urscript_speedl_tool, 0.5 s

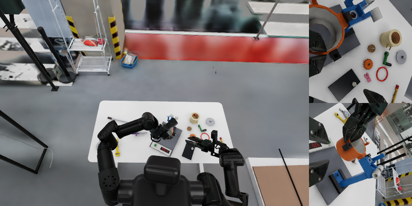R 268 1189 486, -79 40 47, 61 44 66, 34. L 148 1206 525, 42 87 27, 54 0 -84, 6. Camera 1399, 2 83 56, 100 -2 0

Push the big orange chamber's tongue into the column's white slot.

speedl(in_tool([0.000, 0.000, 0.000, 0.00, 0.00, 0.00]), a=5) # right
rq_move(164) # right
speedl(in_tool([0.002, 0.001, 0.002, 0.00, 0.00, 0.01]), a=5) # left
rq_move(205) # left
